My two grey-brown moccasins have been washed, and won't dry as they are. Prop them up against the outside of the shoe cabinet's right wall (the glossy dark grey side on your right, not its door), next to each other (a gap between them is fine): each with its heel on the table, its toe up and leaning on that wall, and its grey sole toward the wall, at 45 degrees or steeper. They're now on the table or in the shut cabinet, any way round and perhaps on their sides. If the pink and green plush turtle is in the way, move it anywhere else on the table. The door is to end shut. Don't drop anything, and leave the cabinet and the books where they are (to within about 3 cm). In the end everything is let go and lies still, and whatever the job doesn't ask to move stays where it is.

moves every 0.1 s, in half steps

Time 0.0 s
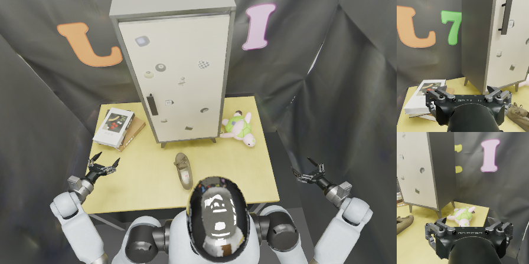C558 R615750362455528585589501546102e598761233 L387748376532526591594500467102e406763238

L518506499497510510500
L538512497493520522500
L566520496490536537500
L586526494487546545500e411416494
L594530492485552547500e404404504
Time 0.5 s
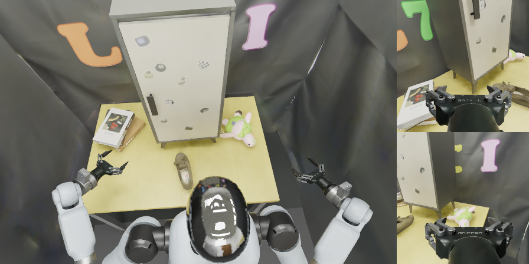C558 R615750362455528585589501546102e598761233 L401752375545544578579521442102e393751238

L596534490485554547500
L593536488489556547500
L593536488491558547500
L591538486491558545500e424388565
L591536484491558543500e429372581
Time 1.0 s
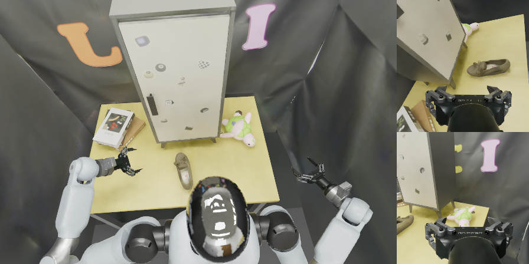C558 R615750362455528585589501546102e598761233 L424761373552572546526538411102e373724252

L589540482491560543500
L589542482493560541500
L587542484495560538500
L585544480495562538500
L583548476495564538500
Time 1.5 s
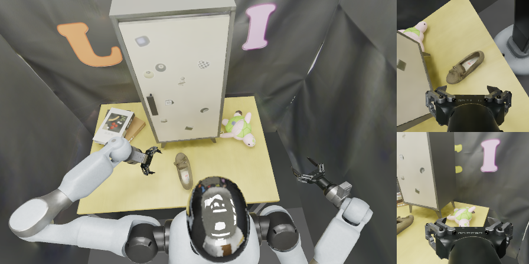C558 R615750362455528585589501546102e598761233 L447771370539591516462532413102e369681285

L583550476497564538500
L583552478498564536500
L585552480498566534500
L583560480498566532500
L581564485502564532500
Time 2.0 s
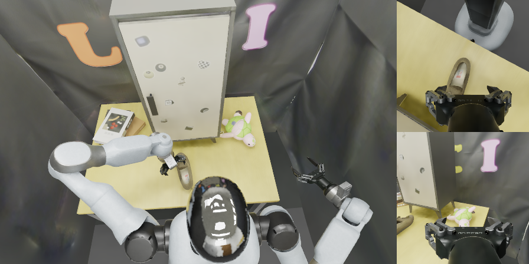C558 R615750362455528585589501546102e598761233 L468786364512599500413510452102e394659325

L565584486502552526500
L553598490501540520500
L524590494499518510500
L508574499
L496540504
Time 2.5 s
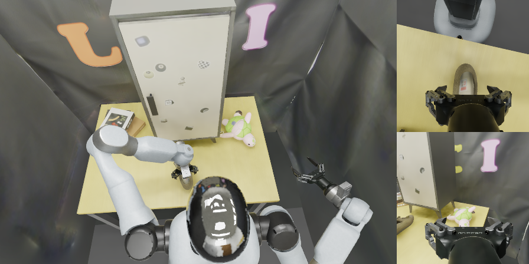C558 R615750362455528585589501546102e598761233 L477806362500600499404500473102e414666344

L498514500
L500500504
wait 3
L501520508
L501542514
L499564508
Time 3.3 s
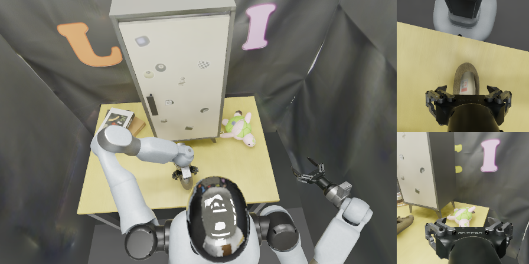C558 R615750362455528585589501546102e598761233 L478810364501600499404500474102e416669347

L496576504500498502500
L496564498
L496548498
L498540502
L498538500
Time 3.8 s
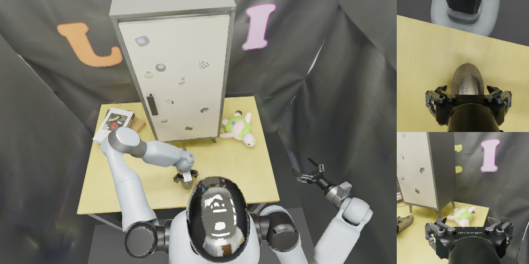C558 R615750362455528585589501546102e598761233 L477826364500600499404500473102e420680351

L498522500500500500460
L498508500500500500460
L498502500500500500460
L498502498500500500460
L498502498500500500460
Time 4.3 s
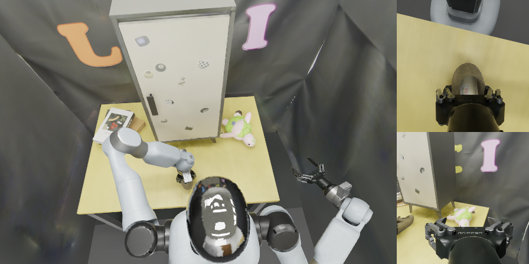C558 R615750362455528585589501546102e598761233 L477828364500600500404500473071e420681352

L498502498500500500460
L498502498500500500460
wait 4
L500482498
L500464498
L500428500500504500490
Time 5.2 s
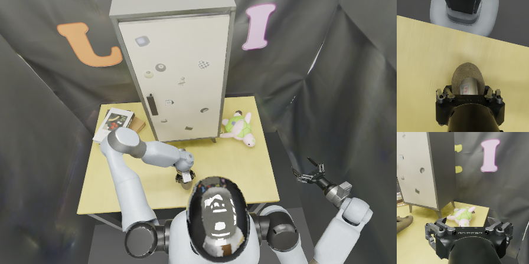C558 R615750362455528585589501546102e598761233 L476823364499600499404499473071e419678350

L504402504502508498490
L500424506508534497490
L492460503512560495490
L484484495510568497490
L482492495508568499490
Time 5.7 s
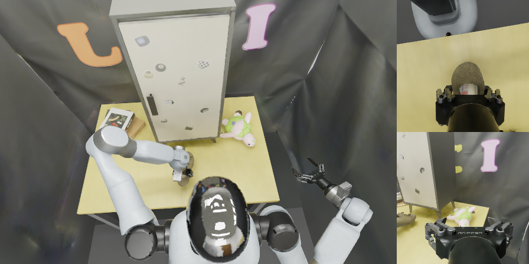C558 R615750362455528585589501546102e598761233 L474811365503600507401502517070e413667344

L484494497504568500490
L480496499504566502490
L480494503504566502490
L480492501502568502490
L478490503500566506490
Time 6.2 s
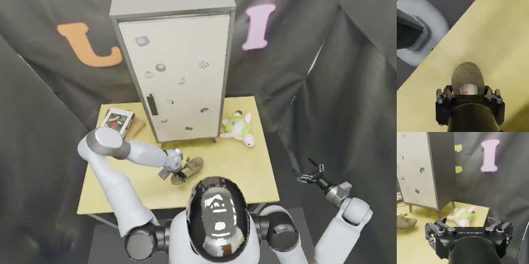C558 R615750362455528585589501546102e598761233 L469811364506600506432500573070e411663341

L476490506501566508490
L479492509499566508490
L475494510497564508490e559454506
L477512512499560510490e573466519
L475530514499554510490
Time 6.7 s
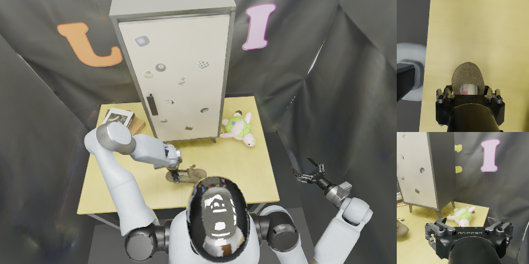C558 R615750362455528585589501546102e598761233 L463812364501600501486499599070e420657342

L488548507498528506490
L497556508
L503534508
L504510506e494512504
L505498508e492502499
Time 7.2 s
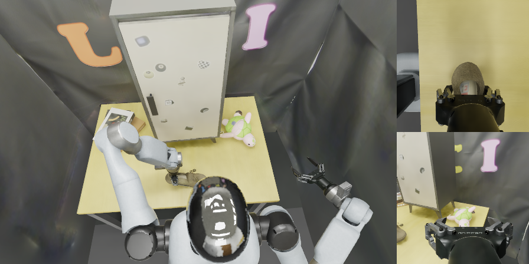C558 R615750362455528585589501546102e598761233 L461821364499600500494500600069e423663347

L505496508
L505496508
L505496508
L502496506
L502498504
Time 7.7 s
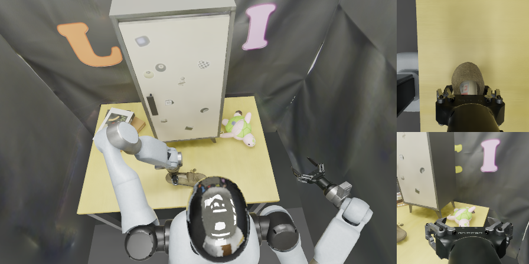C558 R615750362455528585589501546102e598761233 L461821365499600500494500600069e423664347

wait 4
L500512500
L500526500498500498490
L500534496
L500532494
L500520494
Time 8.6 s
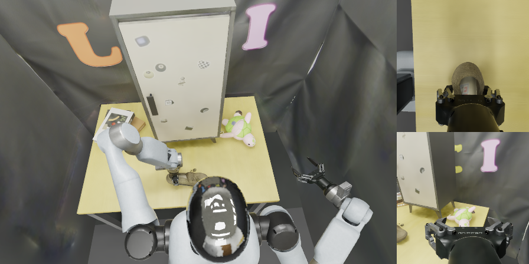C558 R615750362455528585589501546102e598761233 L462826365500600500493500600068e423668349

L500508494e490512501
L500504496e490508499
L500504496
L500502496
L500502494
L500502496
L500502496
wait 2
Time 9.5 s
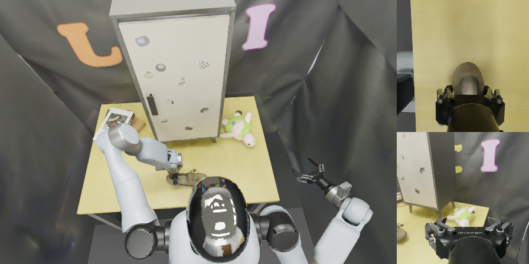C558 R615750362455528585589501546102e598761233 L462827365500600500494500600068e422669349

L500500498500498500534
L500500498500498500534
L500500500500500500529
L500500502500500500512
hold
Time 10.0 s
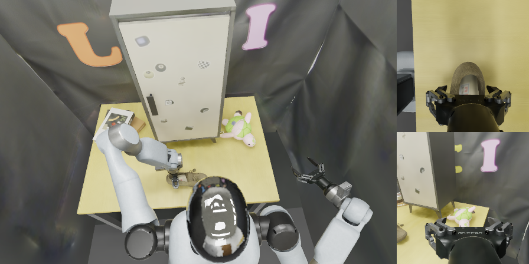C558 R615750362455528585589501546102e598761233 L461827365500600500493500600101e422669349

hold
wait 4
L500486500
L500470500
L500454500
L500450498
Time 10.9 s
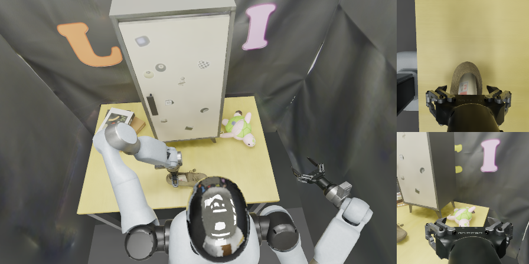C558 R615750362455528585589501546102e598761233 L461821365500600500493500600101e421664346

L502432498
L500414498
L502422500
L500440498
L500468494
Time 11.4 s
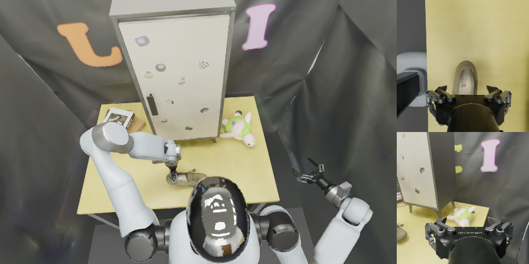C558 R615750362455528585589501546102e598761233 L461804365500600500493500600101e419651339

L500490498e510484493
L500500496e510492499
hold
hold
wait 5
R493518516498498500500 L494494500498486494500
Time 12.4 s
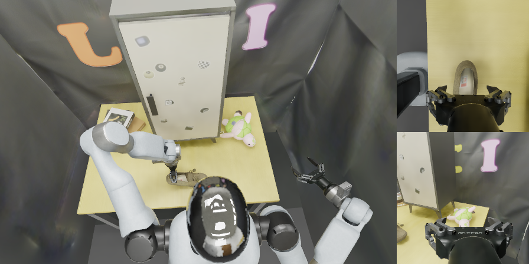C558 R615751363455529585589501546102e599761233 L461803365501600499491501600101e418649337

R486536533494496498500 L488490501497472490500
R474560558490494497500e545480511 L476482502495452484500
R467576574488492497500e556478522 L470476502493438478500
R457594577486490497500 L464474504493434478500e432496444
R459592581486492495500 L464472506493434478500e442494444
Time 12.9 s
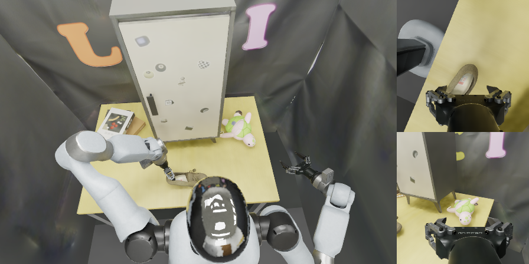C558 R608768379452538579586503550102e608759240 L456797365519598498446512583101e402650326

R457590581485494493500 L464470508490434477500
R455590581485494493500 L464472506490434477500
R453592577487494493500e541500567 L463472511490434477500
R455592577487496491500e537498570 L462470509490434477500e453502433
R453594575487496489500 L462470509488434475500e464498436
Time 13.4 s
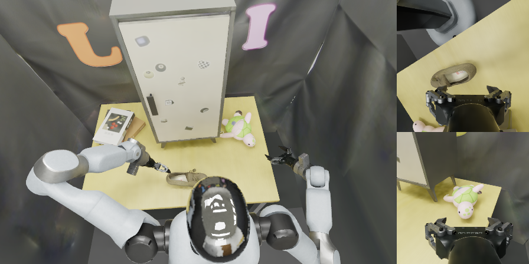C558 R598792399454551572585502553102e616761257 L447789367539592507413535536101e387652308

R451592577487496489500 L463470511488436475500
R449586580491498493500 L461472511486436475500
R447578582496498496500 L459470513486436475500
R454560565 L457470515486438473500
R465542550 L457470515486438471500
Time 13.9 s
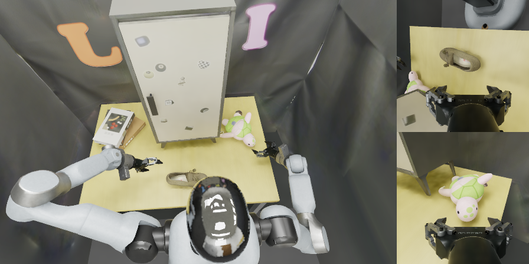C558 R586811417455557569584500554102e615766275 L438781370553582523421557478101e379653292

R484520527 L453470515486438471500e497488456
R493508509e507494510 L453470515484438469500e504482464
R500502502e512490501 L451468515484440467500
L449468515484442467500
L447468516482442467500
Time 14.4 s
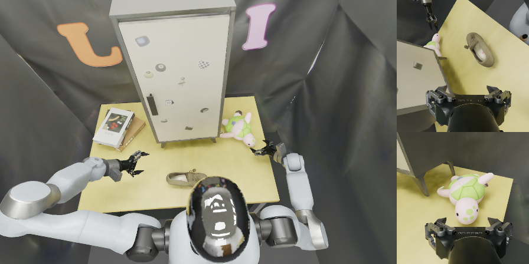C558 R585812420455557569584500554102e615766278 L427772374559569543467568434101e379649283

L445468514482442465500
L443468510483444463500e498496464
L442468508485446461500e493504456
L442464508487448457500
Re512490501 L438464506487448457500
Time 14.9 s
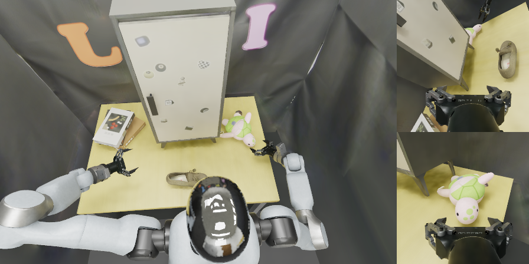C558 R585812420455557569584500554102e615766278 L415764377557556561524559423101e380647276

Re514490501 L434466502487448455500e495506456
L436466500489450453500e488516443
L436464500493452450500
L434462496495454450500
L431466493497454450500e492520442
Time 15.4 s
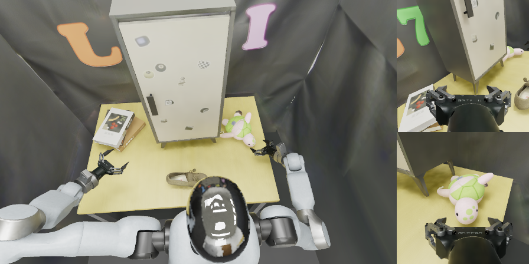C558 R585812420455557569584500554102e616765278 L399754377546539580577527443101e380648268

L433466492499456450500e489530429
L451474493501466460500
Re514488501 L465482492502474470500
Re512490501 L484492495501486484500e496516470
Le496514476
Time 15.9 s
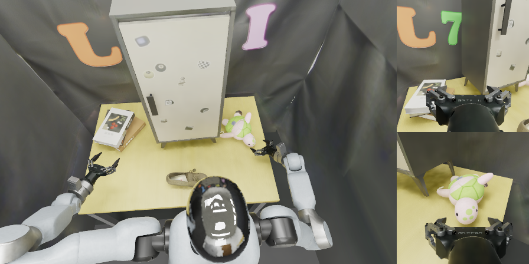C558 R585812420455557569584500554102e618764278 L386748376532526591594500467101e378653256

hold
hold
hold
hold
hold
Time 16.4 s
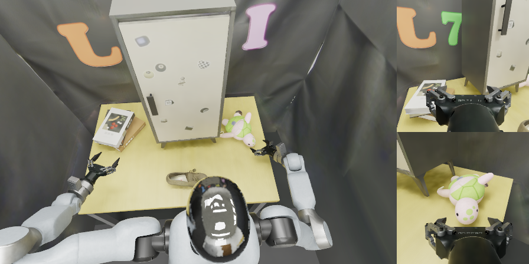C558 R585812420455557569584500554102e617764279 L386748376532526591595500467101e378653255

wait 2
R491512515
R482524531498502500500
R471532548
R466538556
R471534548
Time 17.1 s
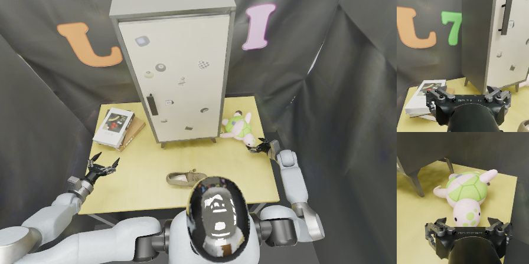C558 R580820429456558568584501554102e613767287 L386748376531526591595500467101e378653255

R476526536
R482520529
R482518527
R489510519502500500460
R497502508502500500460
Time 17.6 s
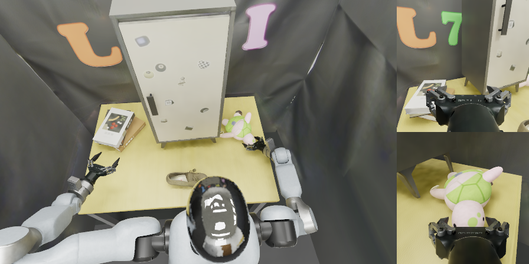C558 R576825434456558569584501554083e609769293 L386748376531526591595500467101e378653255

R500498504500500500460
R498498502500500500460
R500498502500500500460
R498498502500500500460
R498498502500500500460
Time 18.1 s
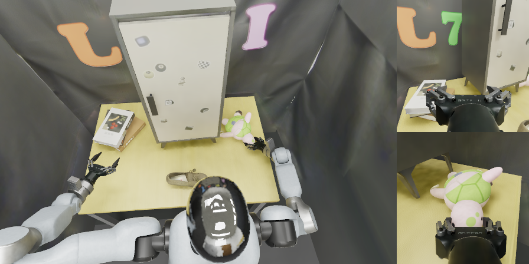C558 R576824435456558569584500554069e610769293 L386748376531526591595500467101e378653255

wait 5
R500482500
R500466500
R507438482
R516420465
R525432428504496500490
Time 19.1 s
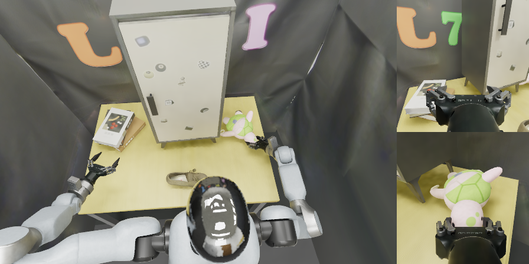C558 R577815431456558568585501553069e613767290 L386748376531526591595500467101e378653255

R529450400506490502490
R532476380502488502490
R534486379502490500490
R532492378502490498490
R530496376500490498490
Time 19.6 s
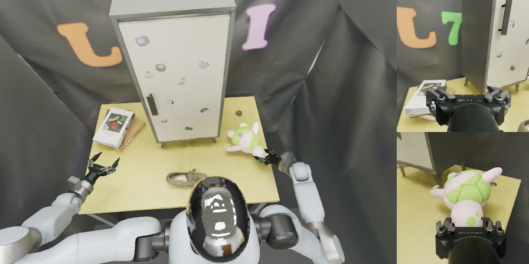C558 R585808400449556565579501562069e622757262 L386748376531526591595500467101e378653255

R530500378498490498490
R530504378498490498490
R526518384498492498490
R525532392498494498490
R513546431
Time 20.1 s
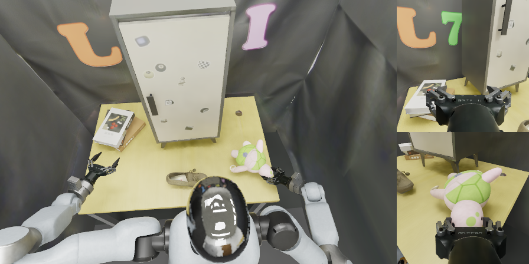C558 R591813372444557560574501567069e622747241 L386748376531526591595500467101e378653255

R508552467
R501532490
R502510496
R502496504
R502496504
R502496504
R500496502
R500496502
R502496502
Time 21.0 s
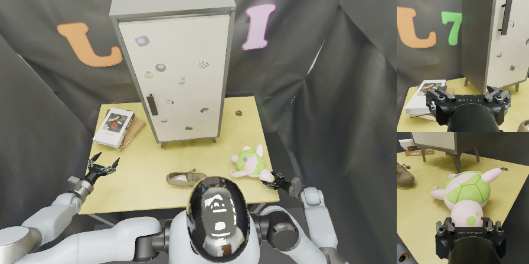C558 R591818369445558560574501567069e620747239 L386748376531526591595500467101e378653255

hold
hold
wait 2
R500514500
R500528500500498498490
R500536498
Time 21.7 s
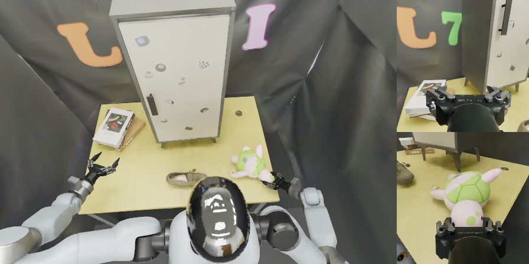C558 R591821369444558560573500568069e620748240 L386748376531526591595500467101e378653255

R498532498
R500520498
R500512498
R500508498
R500508496
R502506496
R502506496
R500506498
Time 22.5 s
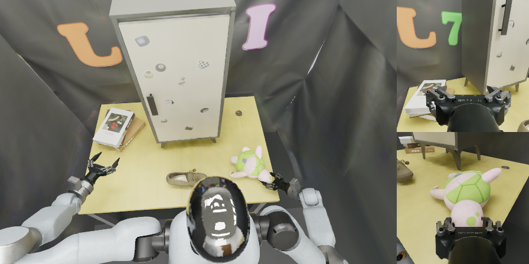C558 R591823369444558560573500568069e620749241 L386748376531526591595500467101e378653255

R500506498
hold
hold
R500500500500500500533
R500500500500500500533
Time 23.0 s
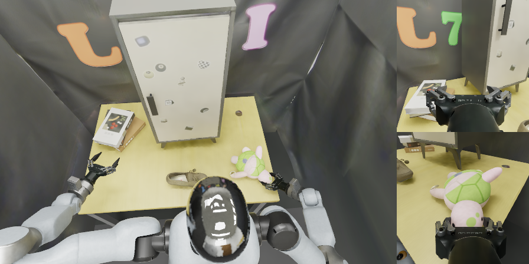C558 R591824369444558560573500568072e620749241 L386748376531526591595500467101e378653255

R500500500500500500528
R500500500502500500511
hold
hold
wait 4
R509492489
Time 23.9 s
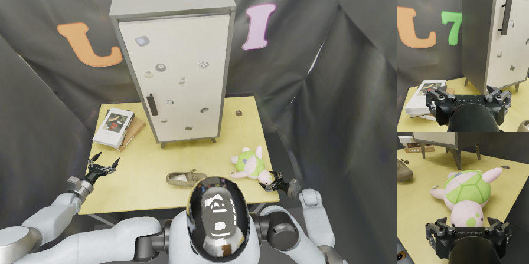C558 R591824369444558560573500568101e620749241 L386748376531526591595500467101e378653255

R517484481
R524474474
R526468472
R536454464
R541440455
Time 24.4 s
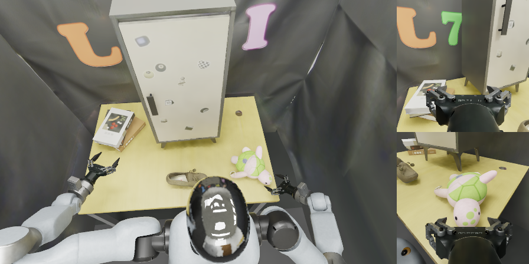C558 R597818362444557560573500568101e620744235 L386748376531526591595500467101e378653255

R538442463
R528450472
R513472485
R504492496
hold
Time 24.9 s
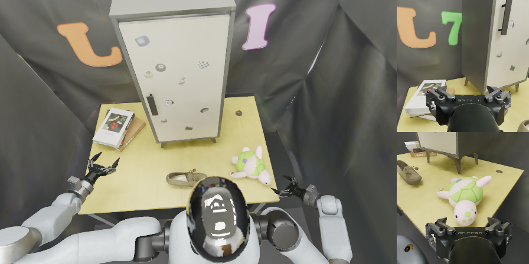C558 R603808356445558560573499568101e620738229 L386748376531526591595500467101e378653255

hold
R476482508508488495500
R455464513515478491500
R420444527529464484500
R394434537541456479500
R377434544545454479500
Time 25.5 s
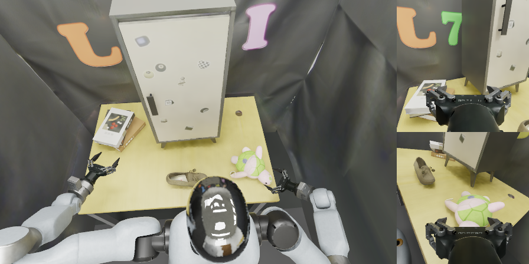C558 R586798362437552557551473582101e622739233 L386748376531526591595500467101e378653255

R375442544545454479500
R369454543549452477500
R366466539550452475500
R366478531551452477500
R371482527553452478500
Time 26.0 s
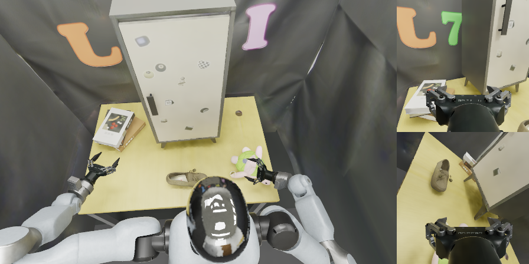C558 R555790372425545549505430572101e625747246 L386748376531526591595500467101e378653255

R381490520553454478500
R389490515553454478500
R396492507553454480500
R406492504555454482500
R416496502553454484500e533488580
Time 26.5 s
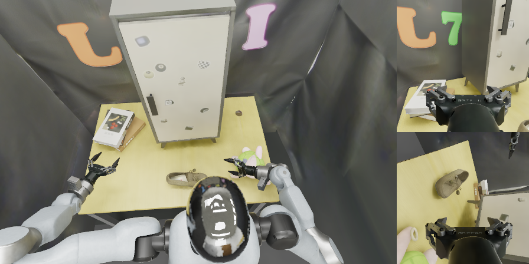C558 R528789374415539536467408523101e621758262 L386748376531526591595500467101e378653255

R424500501553454482500e571450601
R439514492551450479500
R443512492549450483500
R452512497549450483500e521470605
R456514499549448481500e509474606
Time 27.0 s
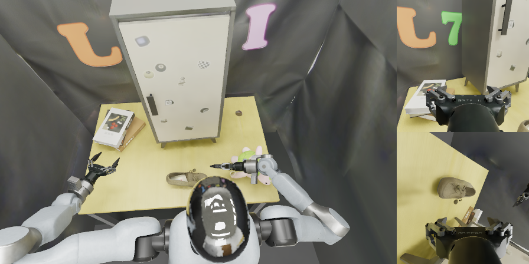C558 R513790373410540518456416467101e631750284 L386748376531526591595500467101e378653255

R462514503545446479500
R462514505543446479500
R462512507541444479500
R462512503539444477500e478460624
R462516505536444474500e471446630
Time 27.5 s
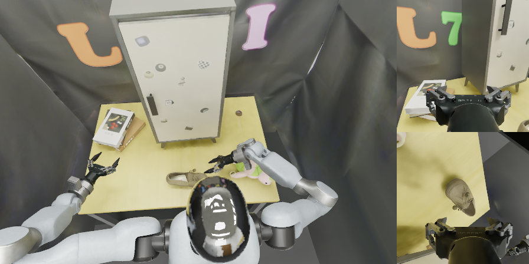C558 R503796372419558489476450417101e626745315 L386748376531526591595500467101e378653255

R464520502536440470500
R450534497528450474500
R437548492523460478500
R443556482509478487500e446488564
R451550483502494498500e466494536
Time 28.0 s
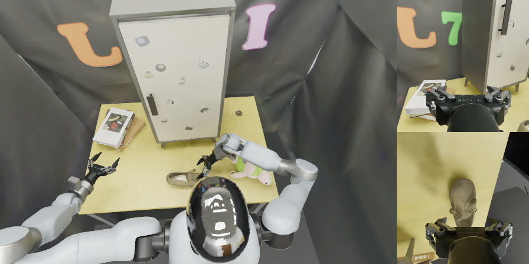C558 R490805369437574476500469405101e613739337 L386748376531526591595500467101e378653255

R484536493
R498512496
hold
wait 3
R486516503502498498500
R472534502502494498500
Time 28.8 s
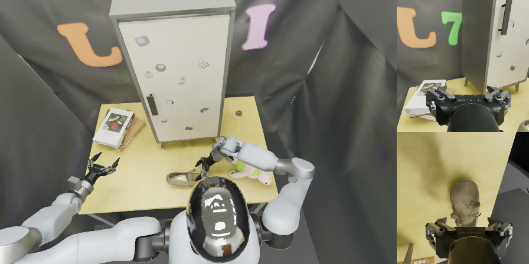C558 R486811369438575476500470405101e609740339 L386748376531526591595500467101e378653255

R457552493
R453562491e457512523
R461554485e465506520
R475542484
R477530488
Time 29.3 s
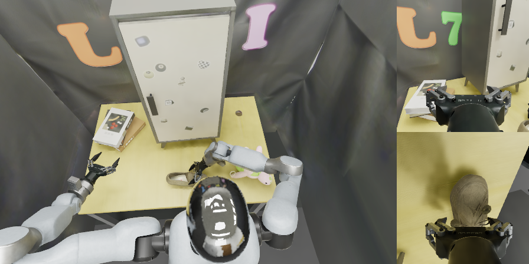C558 R477823367439575476501470404101e601742343 L386748376531526591595500467101e378653255

R477528484
R487518487500500500460e489498509
R496508494500500500460e497490508
R502504500502500498460
R502502500500500498460
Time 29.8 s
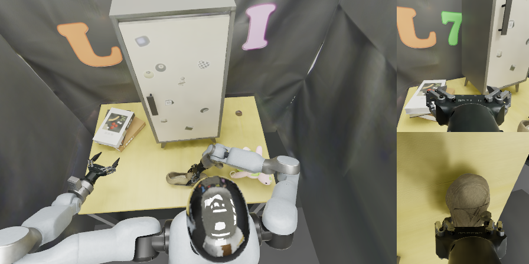C558 R474825365438575476501470404074e599743344 L386748376531526591595500467101e378653255

R502502498500500498460
R502502498500500500460
R502502498500500500460
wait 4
R500484498
R500468498
